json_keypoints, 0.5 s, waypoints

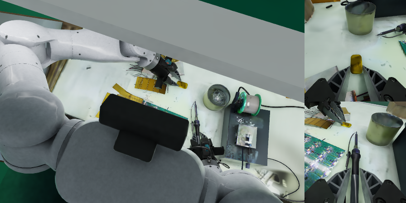R 172 -151 26, 70 24 -67, 37 -93 5, 17. L 344 -15 11, 0 -71 -71, -100 0 0, 25. Camera 25 -25 834, 25 9 -96, 34 -94 0
{"right": {"points": [87.5, -179.4, 106.7, 164.8, -133.5, 25.2, 178.3, -167.6, 27.0]}, "left": {"points": [343.6, 69.8, 96.0, 321.8, -15.2, 11.2, 366.6, -15.1, 11.3]}}

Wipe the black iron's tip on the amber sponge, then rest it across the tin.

{"right": {"points": [126.9, -179.2, 115.6, 197.7, -128.0, 32.8, 207.1, -145.6, 32.3]}, "left": {"points": [343.8, 69.9, 96.4, 327.1, -15.0, 11.4, 361.2, -14.9, 11.5]}}
